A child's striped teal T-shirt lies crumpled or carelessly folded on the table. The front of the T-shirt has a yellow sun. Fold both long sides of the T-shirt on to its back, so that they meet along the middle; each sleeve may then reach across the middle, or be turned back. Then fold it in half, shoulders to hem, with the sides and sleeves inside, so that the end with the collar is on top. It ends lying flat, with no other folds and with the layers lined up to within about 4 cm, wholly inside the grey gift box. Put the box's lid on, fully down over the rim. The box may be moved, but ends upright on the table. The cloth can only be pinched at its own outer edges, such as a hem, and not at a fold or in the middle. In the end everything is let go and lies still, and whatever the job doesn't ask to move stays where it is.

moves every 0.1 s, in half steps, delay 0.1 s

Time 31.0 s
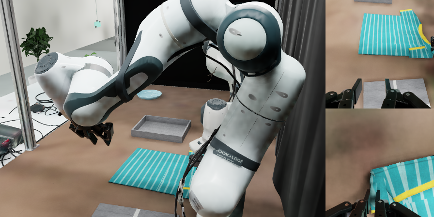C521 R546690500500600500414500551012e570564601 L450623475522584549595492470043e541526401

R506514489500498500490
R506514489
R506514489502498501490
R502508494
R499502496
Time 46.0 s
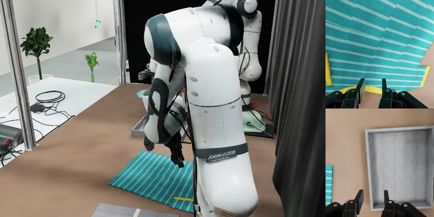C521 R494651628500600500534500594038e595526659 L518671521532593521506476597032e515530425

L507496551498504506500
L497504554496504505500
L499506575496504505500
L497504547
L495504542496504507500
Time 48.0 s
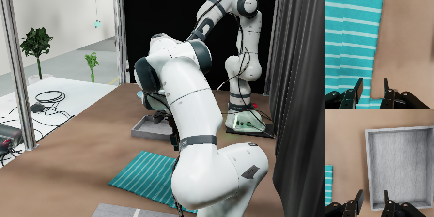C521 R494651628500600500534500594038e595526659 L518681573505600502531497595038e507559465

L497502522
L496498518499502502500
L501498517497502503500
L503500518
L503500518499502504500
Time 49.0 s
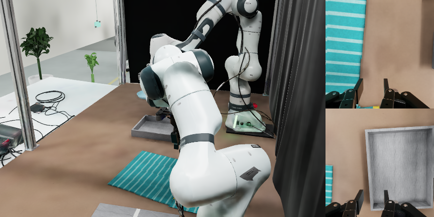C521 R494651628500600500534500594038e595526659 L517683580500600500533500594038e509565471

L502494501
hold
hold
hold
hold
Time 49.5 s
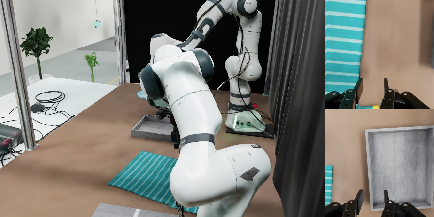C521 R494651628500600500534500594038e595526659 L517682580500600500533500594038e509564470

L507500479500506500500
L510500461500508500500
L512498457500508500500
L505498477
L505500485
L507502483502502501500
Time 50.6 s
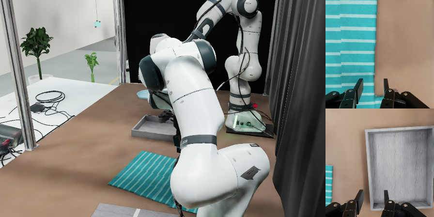C521 R494651628500600500534500594038e595526659 L520682568500600499540501592038e509557465

L504500489
L502500494
hold
hold
hold
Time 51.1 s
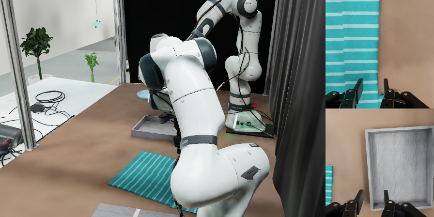C521 R494651628500600500534500594038e595526659 L521682566500600499542500591038e509557464

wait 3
L500520500
L499536502
L501544504
L500532506502502501500
L499520504
L499516502
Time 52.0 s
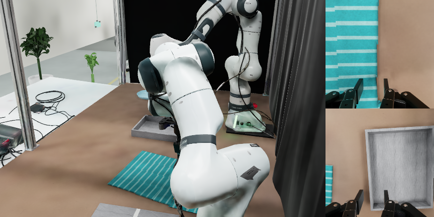C521 R494651628500600500534500594038e595526659 L521689566500600500543500590038e509559466

L499520502
L501518504
L499516504
L499516504
L499516504
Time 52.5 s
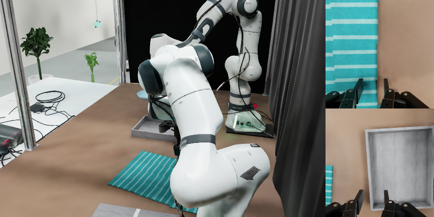C521 R494651628500600500534500594038e595526659 L521693566500600500543500590038e508561468

L501510504500500500462
L501504504500500500462
L499502502500500500466
L499504502500500500475
L500504500498500499486
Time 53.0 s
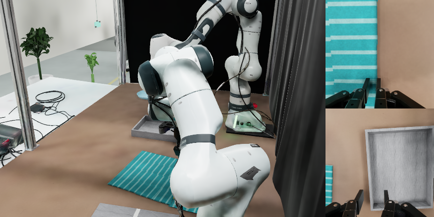C521 R494651628500600500534500594038e595526659 L521694567500600500543499590012e508562468

L500504500498500499488
L500504500500500500489
L500504500500500500488
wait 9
L501496523
L502490547
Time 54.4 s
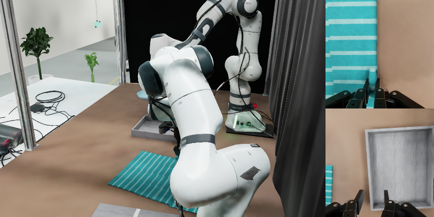C521 R494651628500600500534500594038e595526659 L521694567500600500542500591012e509564469

L502488566500494500490
L499488563500490500490
L499492537500492500490
L498496531500492500490
L500496532500490500490
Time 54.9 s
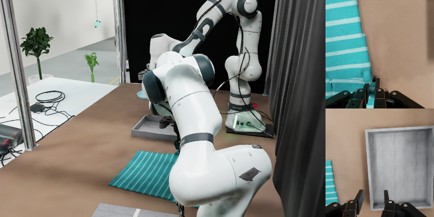C521 R494651628500600500534500594038e595526659 L521693579500600500537500593012e511571474

L499496537500492500490
L502496528498494499490
L500498521
L498498518
L500500519
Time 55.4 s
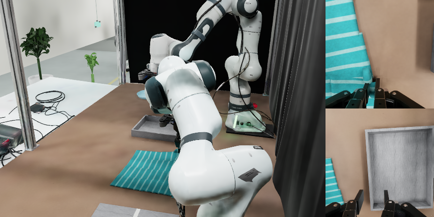C521 R494651628500600500534500594038e595526659 L521693586501600500532500595012e512576477

L501502517
L499500516500498500490
L500502515
L499502510
L501500504
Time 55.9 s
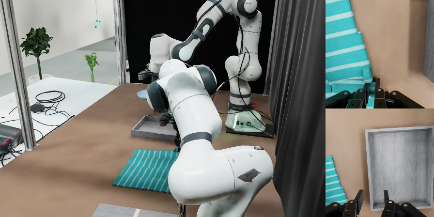C521 R494651628500600500534500594038e595526659 L521694589500600500532500595012e513578478

hold
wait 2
L493472477506496500490
L486442451511492497490
L482418431514492496490
L482416431514494496490
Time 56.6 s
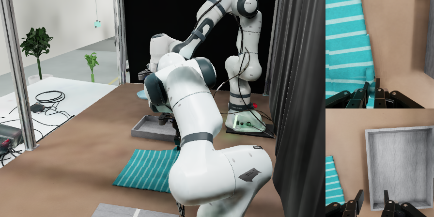C521 R494651628500600500534500594038e595526659 L518684582502600506527494596012e511567472

L491428443516496495490
L493428443519498493490
L487440437523500493490
L485458430525500493490
L491482443521500494490
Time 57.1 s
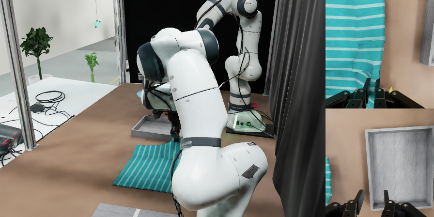C521 R494651628500600500534500594038e595526659 L515669570506597522525477594012e509547454

L490498444523500495490
L491508443528502492490
L492512447521502494490
L489526455521500494490
L495530469525500493490
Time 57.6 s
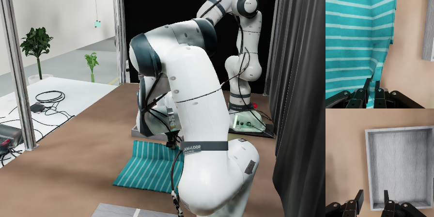C521 R494651628500600500534500594038e595526659 L511671556511590543523456587012e503542443

L498532466521500494490
L492540466518502495490
L499534485518502497490
L500552475521500494490
L493562468521502494490
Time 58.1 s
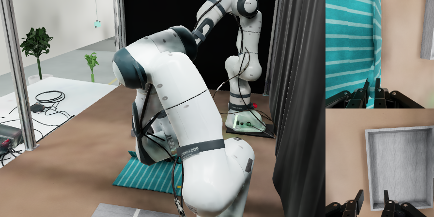C521 R494651628500600500534500594038e595526659 L510683548515580559519440577012e493549445

L496530486511502497521
L499514491498502499521e497506503
L503498499495502503520
L504490506499500502511
hold
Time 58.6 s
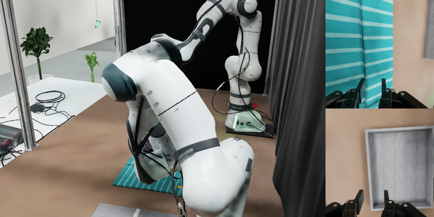C521 R494651628500600500534500594038e595526659 L510687546516577562519436574033e486556447

hold
hold
hold
hold
hold
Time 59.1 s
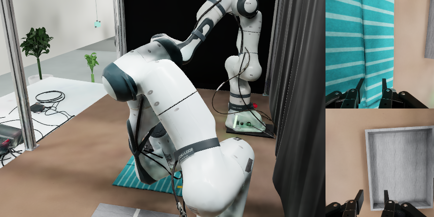C521 R494651628500600500534500594038e595526659 L510687546516577562519436574033e486555447

hold
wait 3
L498458480
L495416463496500501500
L508424442480498504500
L527460441464494507500
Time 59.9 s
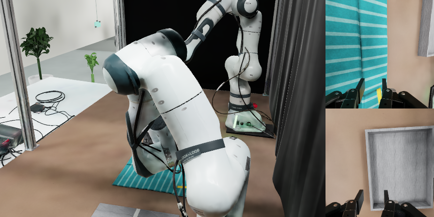C521 R494651628500600500534500594038e595526659 L509676539514580558520441578033e493546438

L552484462463494505500
L545488464464492507500
L530492457464492507500
L536490459465494505500
L539496456463492505500
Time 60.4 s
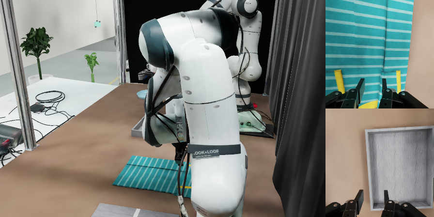C521 R494651628500600500534500594038e595526659 L521673527507596528517472594033e515532430

L536504455467492506500
L526504472480496504500
L517510480489496503500
L509516478491496501500
L516518478491496501500
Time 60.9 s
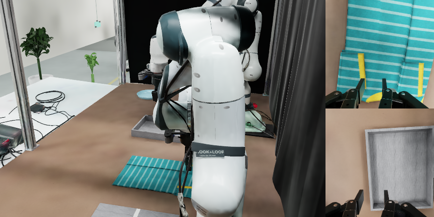C521 R494651628500600500534500594038e595526659 L526675519502600509513490599033e523530428

L513512485494496500500
L510510488494498500500
L509508490494500498500
L509508492496500499500
L508506494496498501500
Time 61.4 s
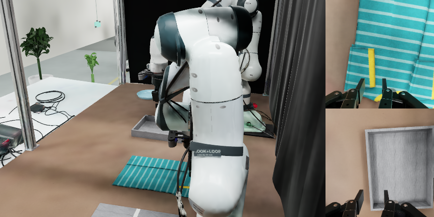C521 R494651628500600500534500594038e595526659 L528678514501600503511497599033e522530429

L509508492
L510506495496498499500
L505504497
L504502501
L503500505
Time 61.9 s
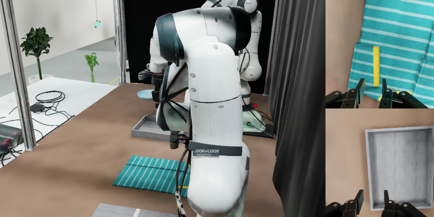C521 R494651628500600500534500594038e595526659 L529679512500600500509500600033e521530430

L504500506
L505500504
L505500504
hold
hold
hold
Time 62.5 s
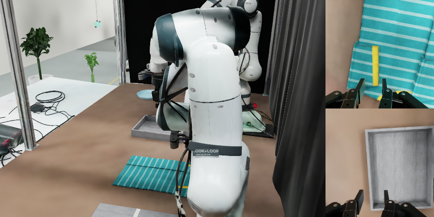C521 R494651628500600500534500594038e595526659 L530679512500600500510500600033e519531431

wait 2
L487520502
L475536505
L479536506500502500500
L486528506
L492518504
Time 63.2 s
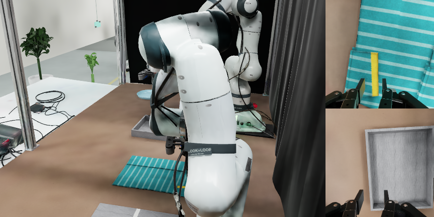C521 R494651628500600500534500594038e595526659 L526686513501600500510500599033e511535435

L493522502
L492520504
L492514504
L499512502
L502514501
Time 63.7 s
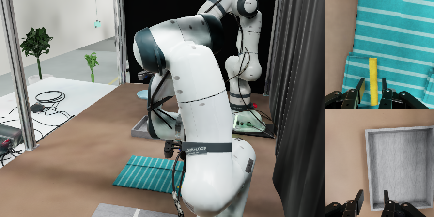C521 R494651628500600500534500594038e595526659 L525690513500600500511500599033e508537438

L499516502
L497514503
L497510503
L499504502502500501467
L499500502500500500467
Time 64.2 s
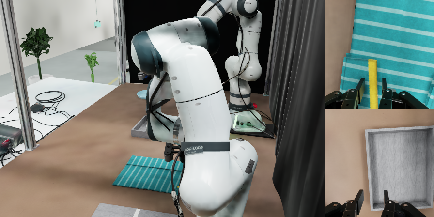C521 R494651628500600500534500594038e595526659 L525693513500600500510500599030e507539441

L501498504502500501471
L501500504501500498480
L501502498500500500488
L501500498500500500488
L501500498500500500488
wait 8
L499472497501500498490
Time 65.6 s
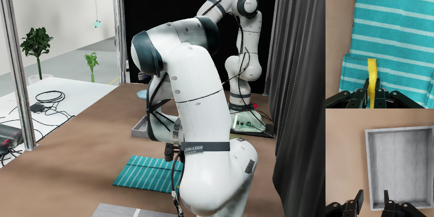C521 R494651628500600500534500594038e595526659 L525693513500600500510500599012e509537438

L497444495502500494490
L490428484506502489490
L488434473508502488490
L488454458514502483490
L486460451519502481490
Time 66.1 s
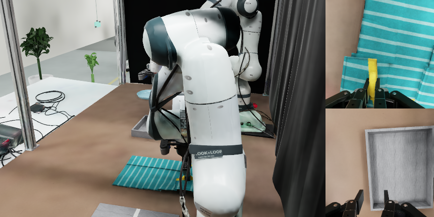C521 R494651628500600500534500594038e595526659 L523681510507600504510495599012e514531427

L483472436524502476490e417500379
L471474419534502473490e381512346
L467482418543502472490e377522341
L469490421548502475490e391532348
L476510431542502482490e413534397
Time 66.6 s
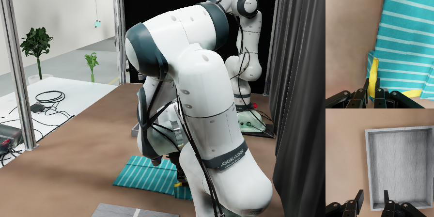C521 R494651628500600500534500594038e595526659 L518679495523595522510475596012e503532411

L489530450529500488490
L493524496508502501521
L503508505501502503520
L491506495497500501520
L491500503500500500511
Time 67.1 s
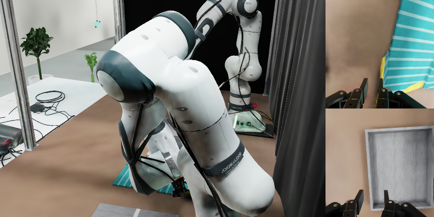C521 R494651628500600500534500594038e595526659 L518683488528590533508463593026e492537400

L496498505
L498498506
L496498507
L497500503
hold
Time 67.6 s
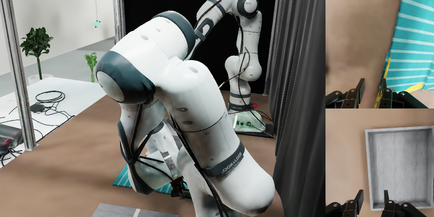C521 R494651628500600500534500594038e595526659 L517683489528590533509463593032e491537400

hold
hold
hold
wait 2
L482464498499498502500
L463430499497496503500
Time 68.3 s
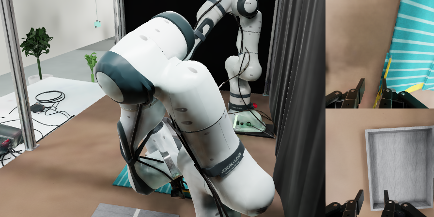C521 R494651628500600500534500594038e595526659 L517682489529590533508463593032e494537397

L447428496488490511500e566486393
L449446496480484517500e570478445
L468472502476482522505
L473482506476480522505
L465486499477480520506
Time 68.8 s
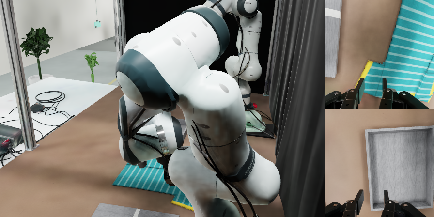C521 R494651628500600500534500594038e595526659 L506669490513597522499478597037e505533385

L463482497479482519500
L479490500488490511500
L494500498494496504500
L501506496
L501504498
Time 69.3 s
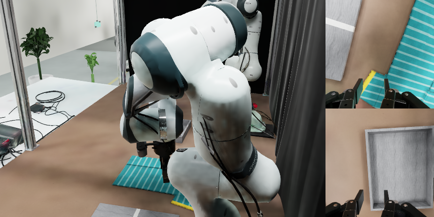C521 R494651628500600500534500594038e595526659 L502667490504599514492487599040e511530389

hold
hold
hold
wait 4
R501508471 L485496495500490500500
R502516442 L471490493498480499500
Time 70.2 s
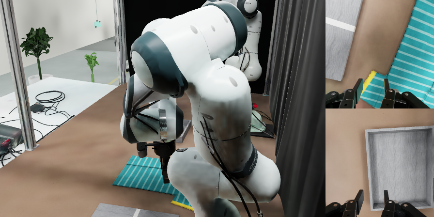C521 R494651627500600500534500594038e594526658 L501667490504599513489487599040e511530389

R502522421498498499500 L463486490498476499500
R498512453 L483490495498488499500
R498508461 L485490493498488499500
R500512448 L476490490496480499500
R502520421501498498500 L464486488496476499500
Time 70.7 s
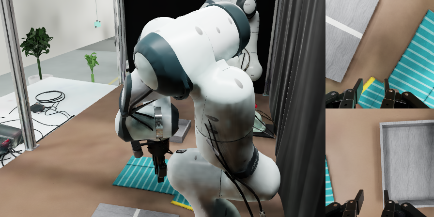C521 R495655612500600500533500594038e590527655 L494665488502599512471489595040e512530387

R498516453 L481490494498486499500
R495510463 L485490495498486499500
R499510451 L477488493498480499500e496504486
R502518423 L464486488496478499500e497506484
R499516451 L480490491498488499500
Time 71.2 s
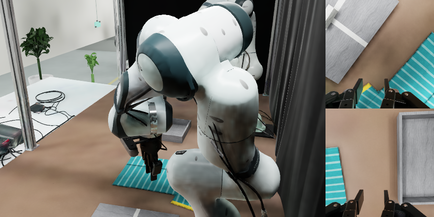C521 R496659596500600500532500595038e584529650 L487662486500600510455491589040e513530386

R495512463 L483492493498486499500
R499512449500498500500 L477490493498480499500
R502520423 L464486488496476499500
R501516452 L479492493498486499500
R495510463 L483494495498488499500
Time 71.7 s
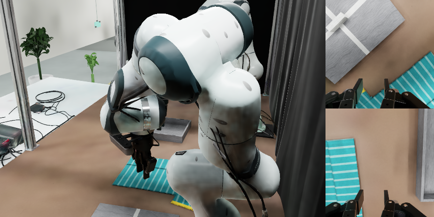C521 R496662584501600500531500595038e578532644 L481660485500600508442493581040e514531384

R499510449 L477492493498480499500
R502518423 L463486490496476499500
R500516454 L479490493496488499500
R495510463502498501500 L483494495498488499500
R499510449 L477492493499480497500
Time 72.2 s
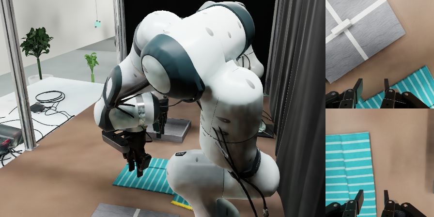C521 R495665573500600500531500595038e572536638 L475657484499600506429495571040e515530385

R504520422 L463488490496476499500
R500516454 L479492493496486499500
R495510465 L483494495498486499500e496500501
R499508451 L477492493499480497500e495502496
R504520422501498498500 L464486488496478499500
